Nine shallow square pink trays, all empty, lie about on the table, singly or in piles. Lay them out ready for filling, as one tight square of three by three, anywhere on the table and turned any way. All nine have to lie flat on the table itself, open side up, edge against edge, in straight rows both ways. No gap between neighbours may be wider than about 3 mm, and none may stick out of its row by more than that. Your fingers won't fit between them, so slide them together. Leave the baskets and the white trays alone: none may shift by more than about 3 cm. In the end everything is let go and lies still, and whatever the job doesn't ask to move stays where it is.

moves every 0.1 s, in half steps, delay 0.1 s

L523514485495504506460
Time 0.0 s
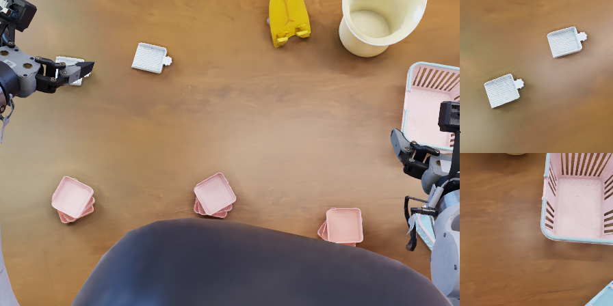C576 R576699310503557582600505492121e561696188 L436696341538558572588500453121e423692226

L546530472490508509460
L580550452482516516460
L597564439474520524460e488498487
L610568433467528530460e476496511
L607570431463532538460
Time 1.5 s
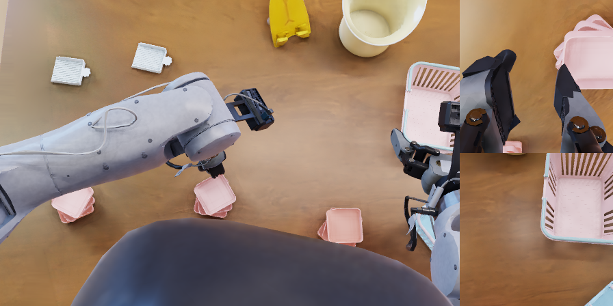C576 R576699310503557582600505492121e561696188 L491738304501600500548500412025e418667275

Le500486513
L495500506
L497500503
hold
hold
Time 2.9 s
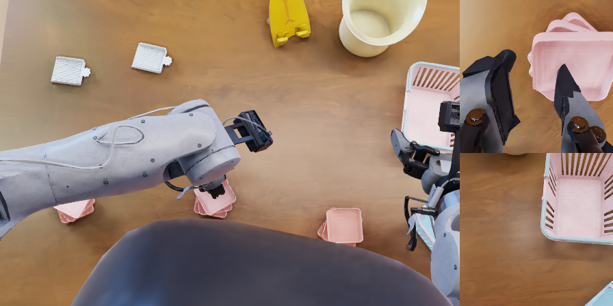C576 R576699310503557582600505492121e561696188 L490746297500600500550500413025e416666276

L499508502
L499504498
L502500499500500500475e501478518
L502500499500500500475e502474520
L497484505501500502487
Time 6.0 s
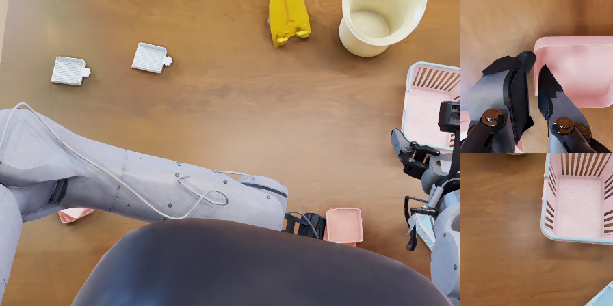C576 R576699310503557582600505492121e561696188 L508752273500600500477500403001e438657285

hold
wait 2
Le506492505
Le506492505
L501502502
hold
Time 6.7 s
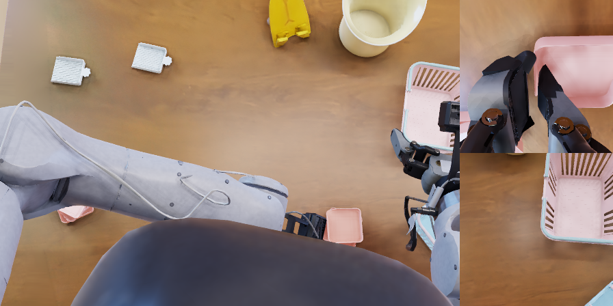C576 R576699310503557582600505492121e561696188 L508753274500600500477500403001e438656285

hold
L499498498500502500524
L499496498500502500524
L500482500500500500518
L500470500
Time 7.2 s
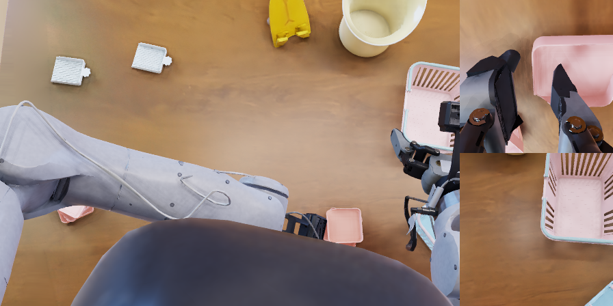C576 R576699310503557582600505492121e561696188 L508752273500600500476500403023e437655286

L484456525500492500500
L468452549500486500500
L451458581502472499500
L439464593502462499500e433460513
L439478591502460499500e440468507
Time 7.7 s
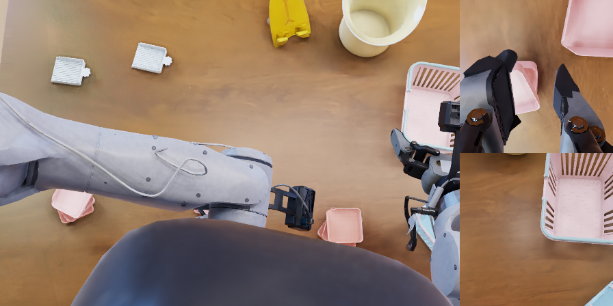C576 R576699310503557582600505492121e561696188 L499742285500600499494499400024e429650288

L447488582502462499500
L462504555500470500500
L475512536500480500500
L489510514500490500500
L495504506
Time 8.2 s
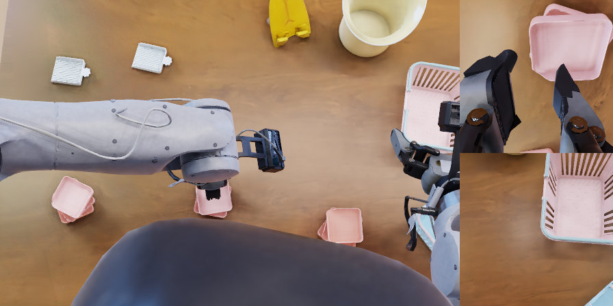C576 R576699310503557582600505492121e561696188 L491742297500600500515500401024e421647289

hold
hold
hold
L501510502
L499520502
L498530501500498500500
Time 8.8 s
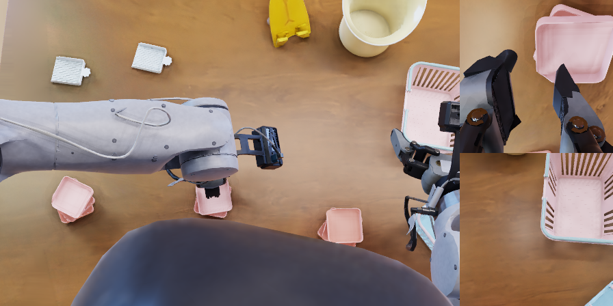C576 R576699310503557582600505492121e561696188 L491744298500600500516500401024e421648288

L498536499
L499528496
L499518496
L499510498
L498506499
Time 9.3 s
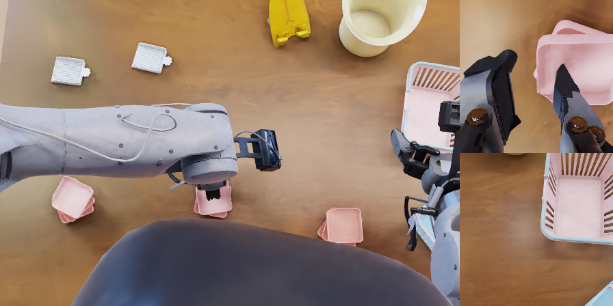C576 R576699310503557582600505492121e561696188 L491749298500600500518500402024e422650287

L499504498500500500476
L500502500500500500476
L500486500500500500487
L500472500
L534466488500512500500
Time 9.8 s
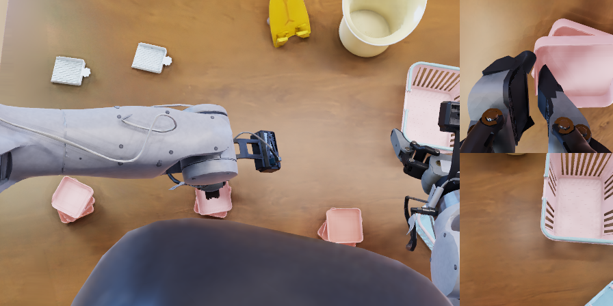C576 R576699310503557582600505492121e561696188 L491747297500600500517500401001e425650288

L569468478500524500500
L596484466499542498500
L597500468501552498500
L568514476502544499500
L542520486500530500500
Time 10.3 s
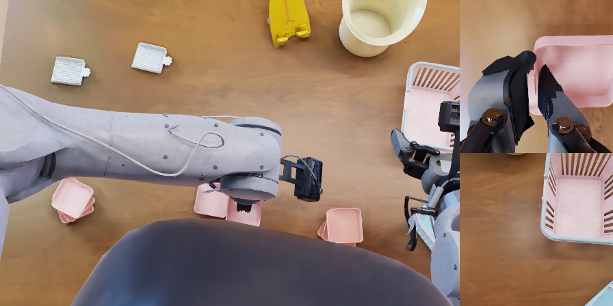C576 R576699310503557582600505492121e561696188 L510745290501600499483500402001e437650289

L516514497501514502500
L506506498
hold
hold
hold
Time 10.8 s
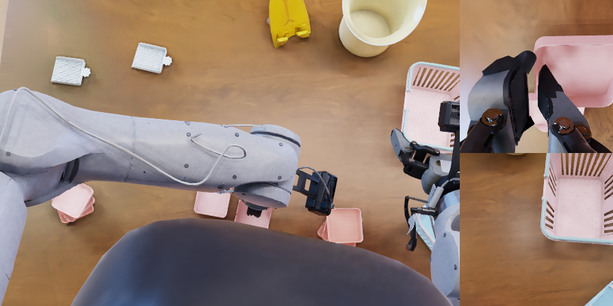C576 R576699310503557582600505492121e561696188 L512747290500600500477500403001e442651288

hold
L498510501
L499520502
L501526502
L500526500
L499518496
L498510492
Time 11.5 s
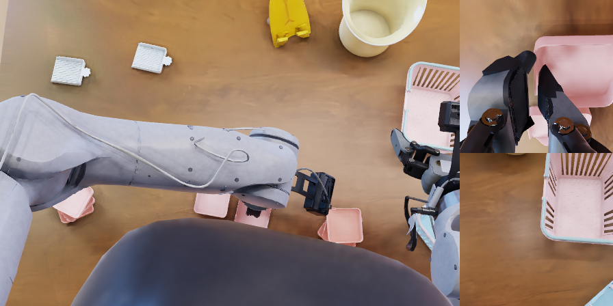C576 R576699310503557582600505492121e561696188 L511752290500600500477500403001e443652287

L500504492
L500502492
L500500492
L498500494
L497500497
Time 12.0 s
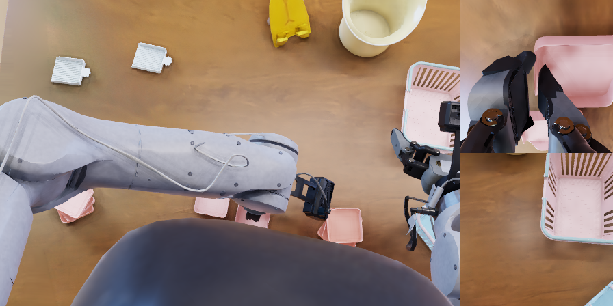C576 R576699310503557582600505492121e561696188 L512752288500600500476500403001e443653287

L498502499
L498502499
hold
L498498499500500500524
L498498499500500500524
L498482501500500500518
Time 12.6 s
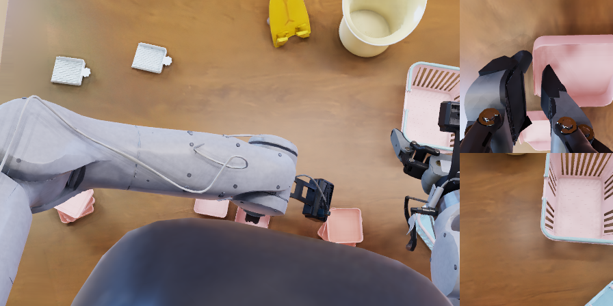C576 R576699310503557582600505492121e561696188 L511752288500600500476500403020e441652287

L499468502
L475458520501498498500
L447456534501496498500
L424470545502490499500
L420480546500490500500
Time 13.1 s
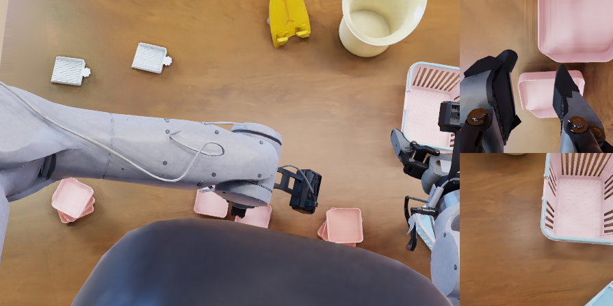C576 R576699310503557582600505492121e561696188 L502745292500600500479500402023e433649289

L439498534500492500500
L461508524502494499500e465504494
L484506509e484508494
L496502501
L504498501
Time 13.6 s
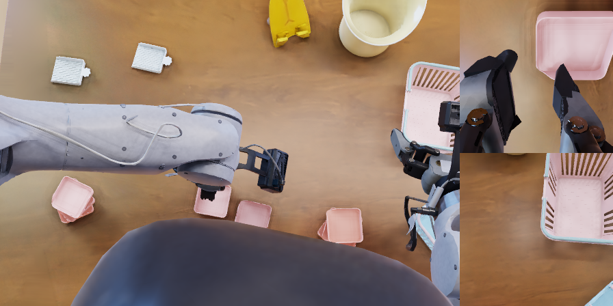C576 R576699310503557582600505492121e561696188 L492745297500600500483500401023e424647289

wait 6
L502508499
L502518499
L501530498
L499536496498502501500
L497528497
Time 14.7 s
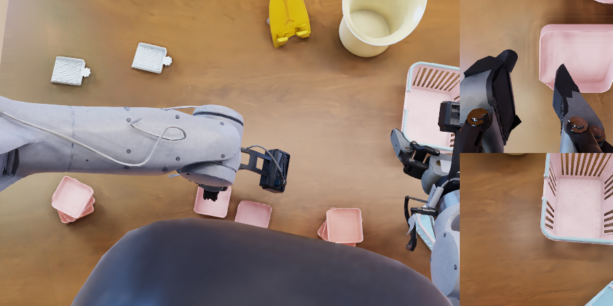C576 R576699310503557582600505492121e561696188 L493750297501600500483500402023e425649289

L498518499
L498510499
L497506497
L498504499500500500477
L498502501500500500477
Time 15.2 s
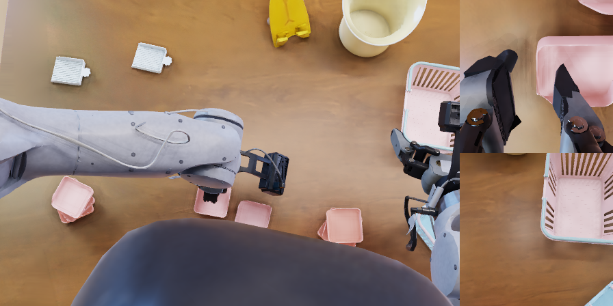C576 R576699310503557582600505492121e561696188 L493752297501600500482500402014e426650288

L498488499501500502487
L498472499
L535460513
L570458527501502498500
L600470536501508498500e581508499
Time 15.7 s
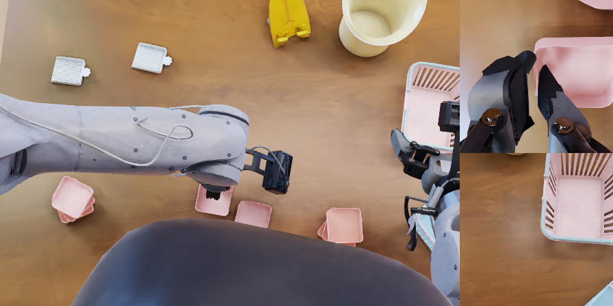C576 R576699310503557582600505492121e561696188 L499746298500600499482499402001e431649288

L604486536502508499500e597514491
L579504523
L550514513499502498500
L519512507
L507504502
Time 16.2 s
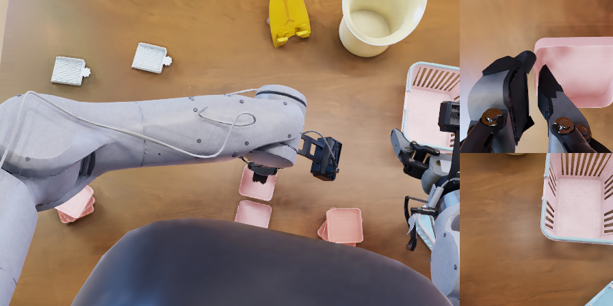C576 R576699310503557582600505492121e561696188 L515746304501600500477500403001e446651287

hold
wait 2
L502512499
L504522499500502500500
L501526498
L500524500
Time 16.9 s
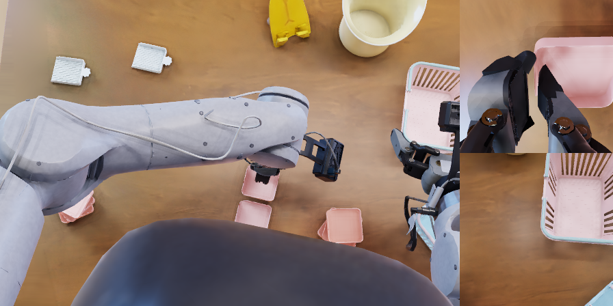C576 R576699310503557582600505492121e561696188 L516750304501600500476500403001e448652286

L498516499
L498510494
L498504494
L500502492
L498500494
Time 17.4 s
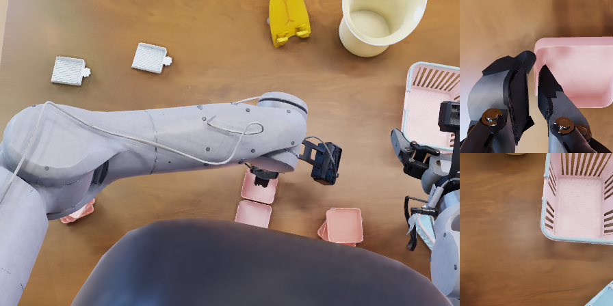C576 R576699310503557582600505492121e561696188 L516752303501600500476500403001e449654285

L495502497
L496502499
hold
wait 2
L498498499500500500524
L498498499500500500524
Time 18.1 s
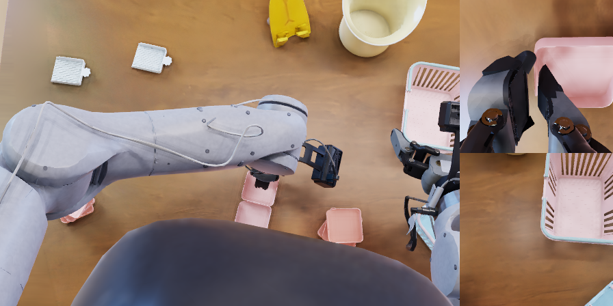C576 R576699310503557582600505492121e561696188 L515752302501600500476500403006e448653286

L498482501500500500518
L499468502
L470458503
L437458499500502500500
L399464498500504500500
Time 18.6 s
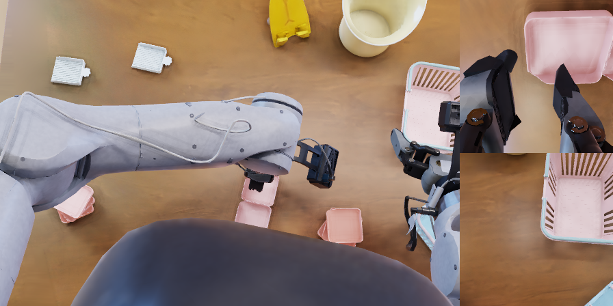C576 R576699310503557582600505492121e561696188 L508746301500600499476499403024e438651287

L388468493502506499500
L375476493502508499500e372482491
L377478492500510500500e375482478
L376480490498508499500
L378482490499510498500
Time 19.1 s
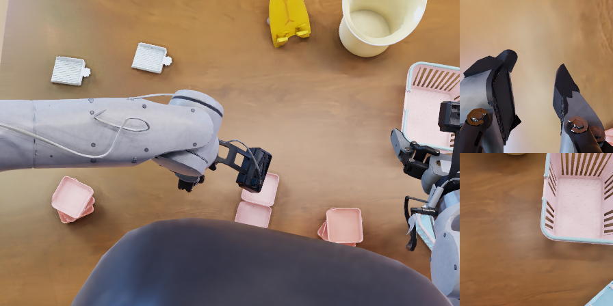C576 R576699310503557582600505492121e561696188 L478740299500600499468500405024e410644285

L374486491500510500500
L374486491500510500500
L373490493500508500500e401474433
L373492493500506500500e409474424
L387498491500504500500
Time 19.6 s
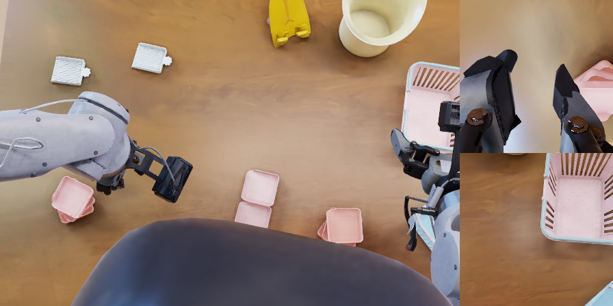C576 R576699310503557582600505492121e561696188 L446737297501600499459500409024e386637273

L398500492500504500500
L429508492
L450514494501502502500
L480510495
L491504498
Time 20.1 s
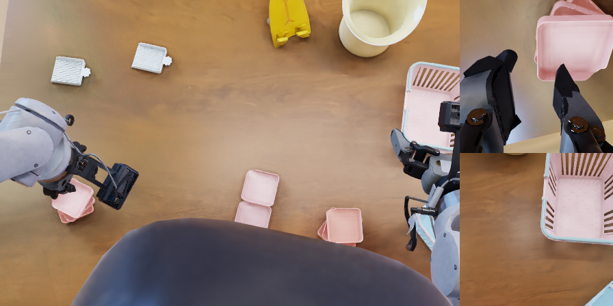C576 R576699310503557582600505492121e561696188 L430739296500600500456500410024e376633263

hold
hold
L501510502
L502520501
L504530501
L506534500499498498500
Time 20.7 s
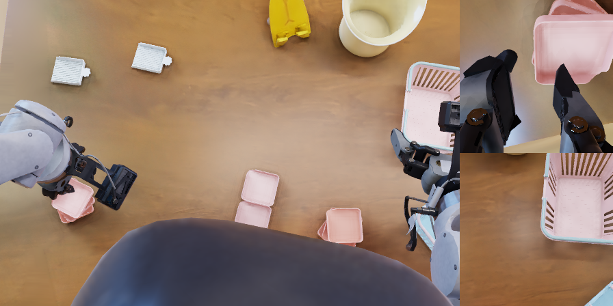C576 R576699310503557582600505492121e561696188 L431742296500600500457500410024e377634263

L504528499
L499518498
L500510500
L502504499
L502502499500500500476
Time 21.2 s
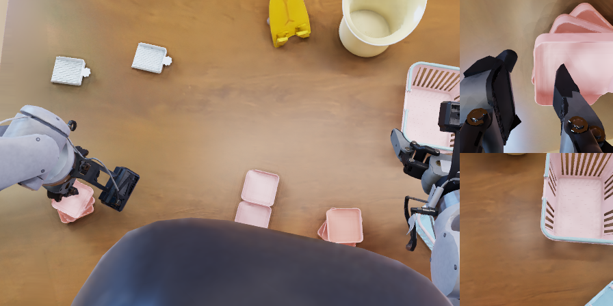C576 R576699310503557582600505492121e561696188 L431747296501600500458500409024e378635265

L502500499500502500476
L502486501500502500487e502486506
L504470501e497480503
L540464493500498500500
L572466481500496500500
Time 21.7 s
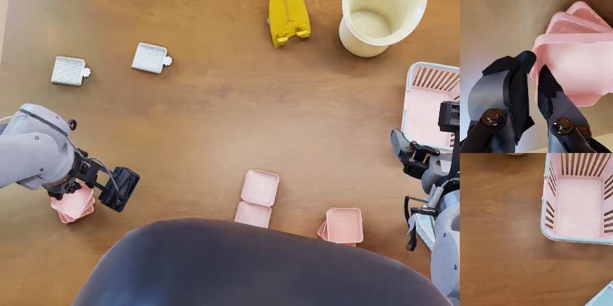C576 R576699310503557582600505492121e561696188 L432743295499600499459499409001e380635267

L614478471501496498500
L630488466501492498500
L638496458499490498500
L634502459499490498500
L634508459499490498500e592568538
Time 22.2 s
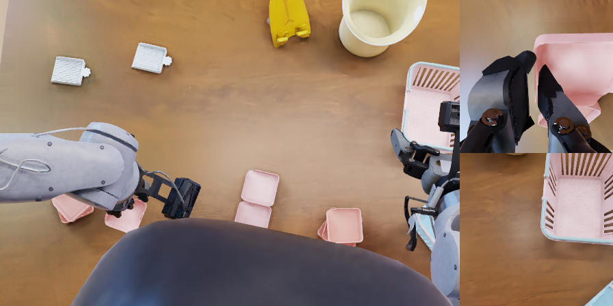C576 R576699310503557582600505492121e561696188 L462740286500600500467500405001e394643277

L632512460499488498500e600570529
L626518459499490498500
L613520465499492498500
L578522475499494498500
L549522484
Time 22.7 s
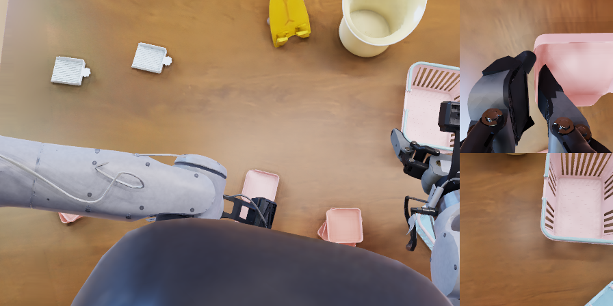C576 R576699310503557582600505492121e561696188 L490745277501600500476500403001e415655283

L522514496e529502506
L508506498e515494508
L499500504
hold
L503498503
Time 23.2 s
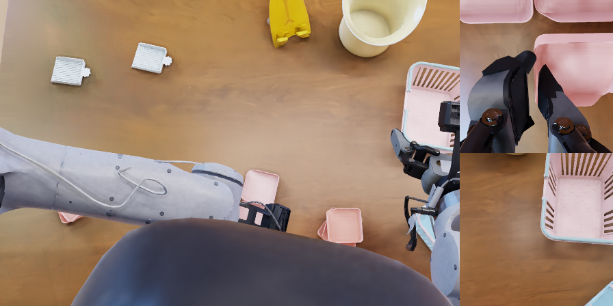C576 R576699310503557582600505492121e561696188 L493747277501600500476500403001e420657283

L502498501
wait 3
L494510502
L488520503
L487526504
L490528501
L498520499e512498505
L503512495e516496506
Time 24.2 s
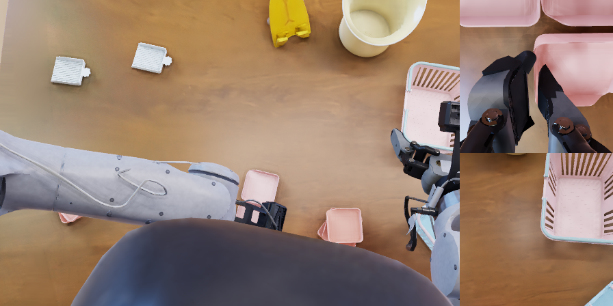C576 R576699310503557582600505492121e561696188 L491752277501600500477500403001e420657283

L506504500
L506502500
L504502499
L504502499
hold
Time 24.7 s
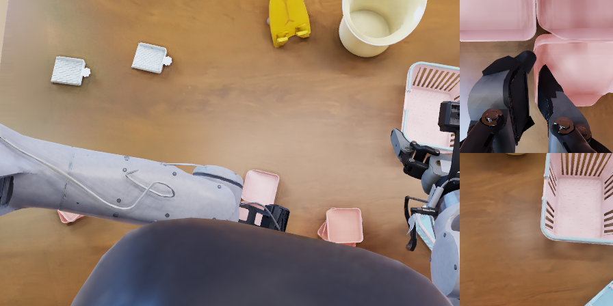C576 R576699310503557582600505492121e561696188 L493752277501600500476500403001e422657284

hold
Le509490508
L500502500e510488507
L501498504501500502524
L500496500500500500524
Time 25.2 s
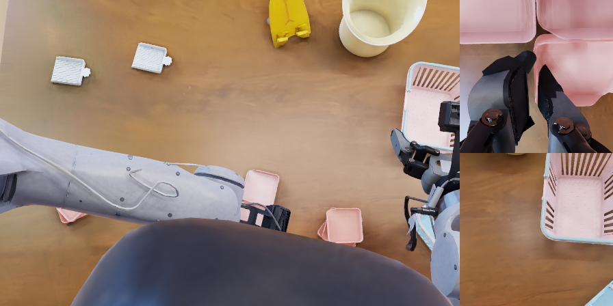C576 R576699310503557582600505492121e561696188 L493752277500600500476500403006e422655285

L502482499500500500518
L500468500
L468460513500504500500
L433458521500508500500
L397464532500516500500
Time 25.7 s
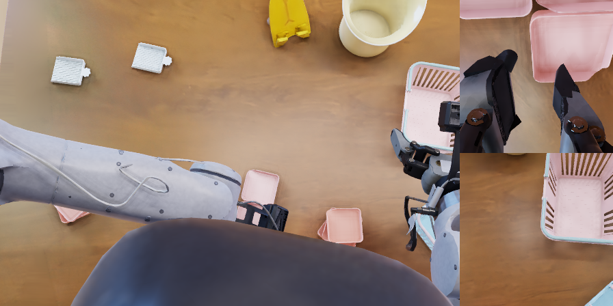C576 R576699310503557582600505492121e561696188 L487745279500600500473500404024e415650285

L380472533500526500500
L369480536501530502500
L370484534500532500500
L370488534500532500500
L370492534499532502500
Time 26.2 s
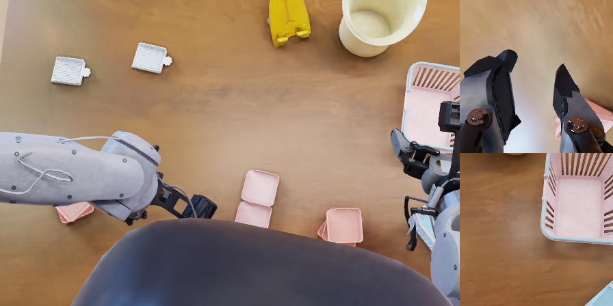C576 R576699310503557582600505492121e561696188 L456740288501600500445501416024e392638278

L382498530499528502500e428468440
L391502527500524500500e442474442
L423512516499514498500
L450518506498506501500
L481512499
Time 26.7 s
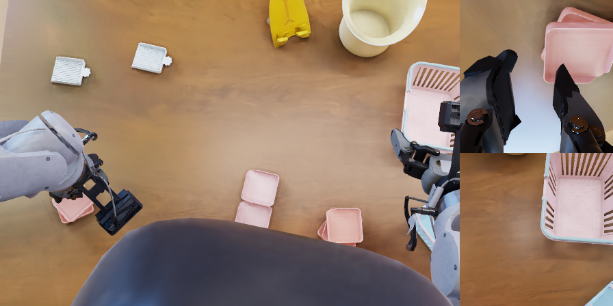C576 R576699310503557582600505492121e561696188 L434741294501600501429501429024e379631267

L493506496
L500502494
L500502494
L500502494
L501502496
hold
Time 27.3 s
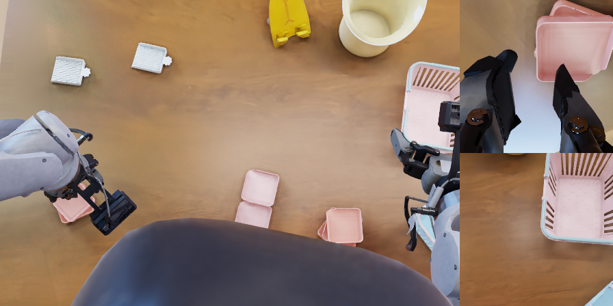C576 R576699310503557582600505492121e561696188 L433742294500600500429500429024e378631267

hold
hold
hold
L500510500
L498520501
L496530499
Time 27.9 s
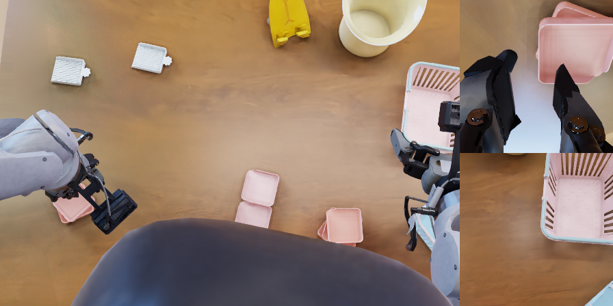C576 R576699310503557582600505492121e561696188 L433744294501600500430501429024e379632267

L498536499
L497530497
L499520496e513496517
L499510496e511490516
L498504501
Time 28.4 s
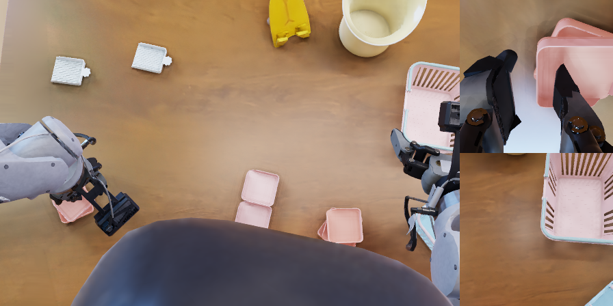C576 R576699310503557582600505492121e561696188 L433750294501600500429500429024e381633270

L499500502500502500476
L500500500500502500476
L498484501500500500487
L498470501
L538464501500494500500e511484518
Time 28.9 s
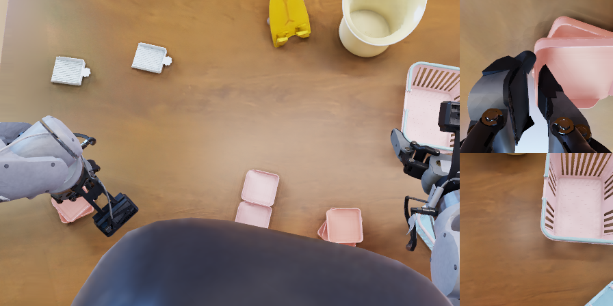C576 R576699310503557582600505492121e561696188 L432747294500600499429499429001e384632272

L576464505502490499500e534492538
L615474502502486499500
L630484502502476499500
L639492499499470498500
L637498498499468498500
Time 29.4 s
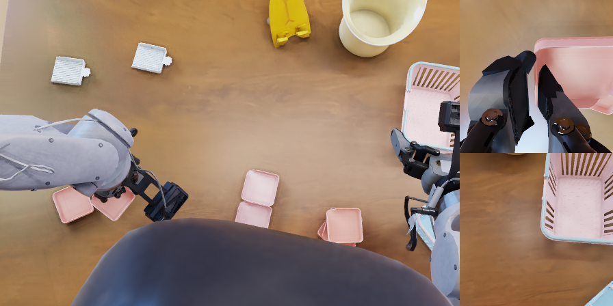C576 R576699310503557582600505492121e561696188 L458742294500600500445500416001e397635281

L637502500499466498500
L639506497499466498500e601562525
L627512499500470500500e595566512
L619518493499472498500
L582520495499482498500
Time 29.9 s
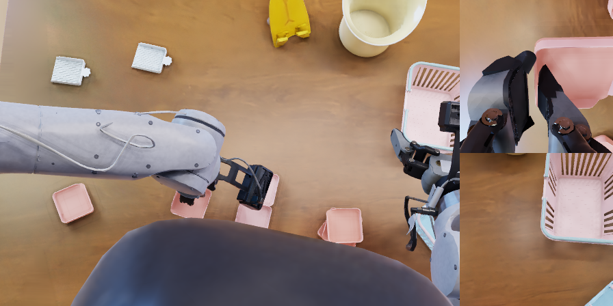C576 R576699310503557582600505492121e561696188 L490744294500600500473500404001e418645288

L553522495499490498500
L521516500
L510506499
hold
hold
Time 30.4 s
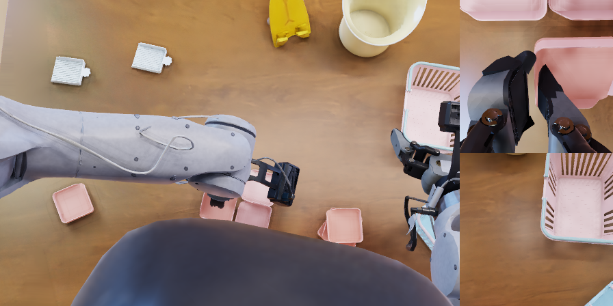C576 R576699310503557582600505492121e561696188 L496747294500600500477500403001e427650288

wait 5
L498510501
L494520500500502500500
L494526500
L494526500
L499518496
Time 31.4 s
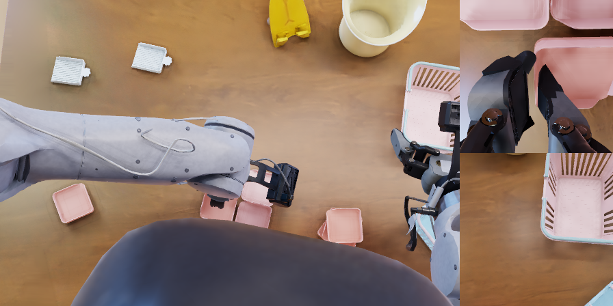C576 R576699310503557582600505492121e561696188 L497751294501600500476500403001e427651288

L500512492
L503506489
L501504489
L502502491
L500502492
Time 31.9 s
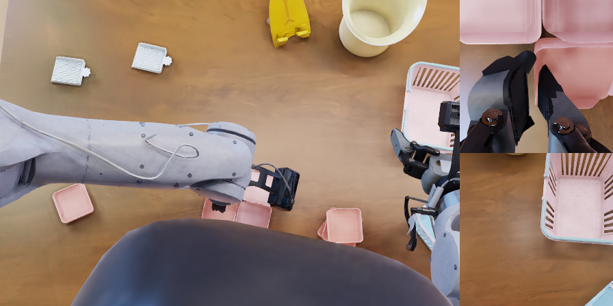C576 R576699310503557582600505492121e561696188 L497752292501600500476500403001e428653287

L500502494
L498502494
L499502496
hold
L498500499500500500524
